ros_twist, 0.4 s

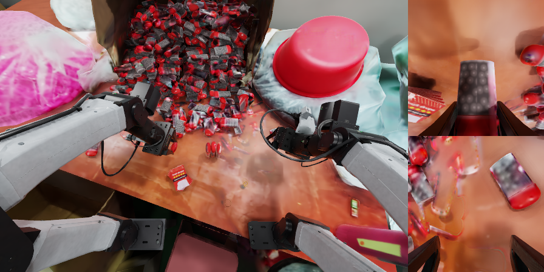R 270 -245 80, 45 23 -86, -21 -91 -36, 69. L 258 114 72, 3 -33 -94, 96 -27 12, 38. Camera 54 1 555, 45 1 -89, 0 -100 0

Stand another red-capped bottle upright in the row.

right_twist: {linear: {x: 0.028, y: -0.116, z: -0.050}, angular: {x: -0.53, y: -0.72, z: 0.80}}
right_gripper: {position: 0.069}
left_twist: {linear: {x: 0.008, y: -0.131, z: -0.013}, angular: {x: -0.63, y: 0.32, z: 0.33}}
left_gripper: {position: 0.027}
